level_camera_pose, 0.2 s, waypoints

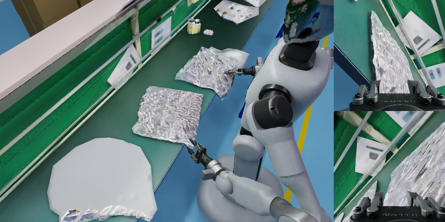R 402 1046 1218, -99 14 9, 16 79 60, 40. L 117 1050 651, -51 24 83, 23 -89 40, 47. Camera 1119, 0 77 64, 100 0 0
R600761555401514509516579560040 L529763413449524583523411540047

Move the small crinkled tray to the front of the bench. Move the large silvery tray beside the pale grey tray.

R609762557402511514517584552046 L533764412449519584517407532049
